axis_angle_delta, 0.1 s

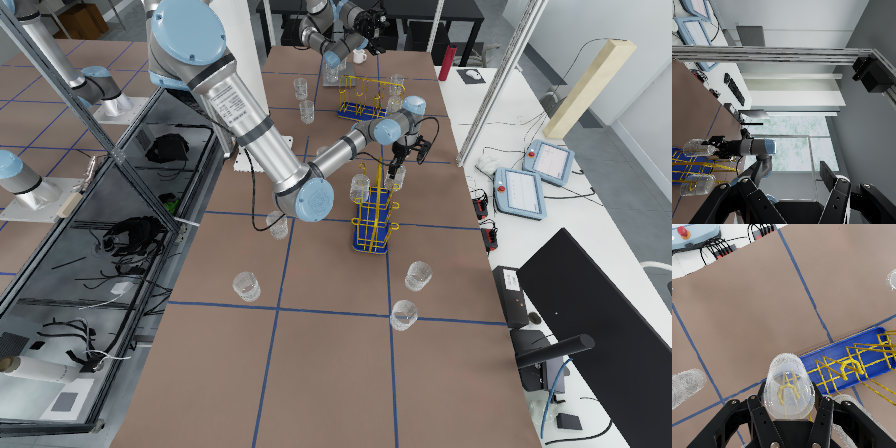R 623 -253 154, 0 -1 -100, -47 -88 1, 72. L 541 60 527, 53 -85 0, -1 -1 100, 88. Camera 403 -1122 1004, -2 57 -82, 100 5 1

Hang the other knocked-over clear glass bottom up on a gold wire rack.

right position: 0.0 0.1 0.6; rotation: -0.18 0.71 0.68 0.2; gripper: 8.6
left position: -0.5 -0.8 -0.3; rotation: 0.00 0.00 -1.00 4.1
